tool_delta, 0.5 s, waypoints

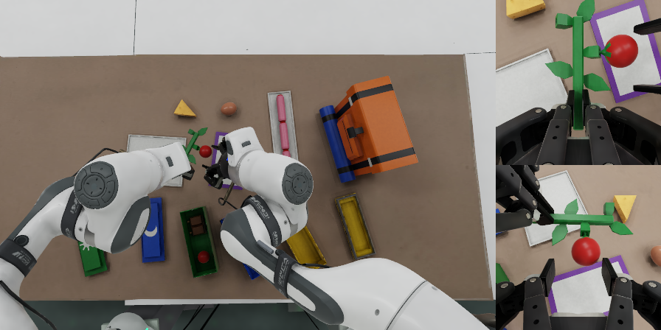R -109 735 113, -58 78 26, 42 1 91, 57. L -191 731 102, 11 96 24, 90 0 -43, 11. Camera 870, -1 99 12, 100 1 0

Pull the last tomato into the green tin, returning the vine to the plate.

R509509515497501499501 L500500500500500500489
